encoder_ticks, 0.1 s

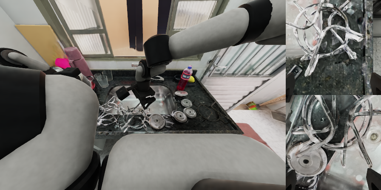R joints -104 29 -84 -123 38 48 -54, 317 62 178, -5 6 -100, 88 48 -2, 77. L joints -39 129 -42 -124 40 -22 -72, 321 354 217, -1 -43 -90, -100 1 0, 80. Torso joints 699. Base. Camera 64 58 488, 69 -1 -72, 0 -100 1
862,2376,1091,644,2484,2594,1432,77,1600,3517,1575,640,2504,1794,1230,80,699,0,0,2048

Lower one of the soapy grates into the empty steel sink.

863,2343,1097,660,2467,2579,1419,79,1600,3517,1575,640,2504,1794,1230,80,699,0,0,2048
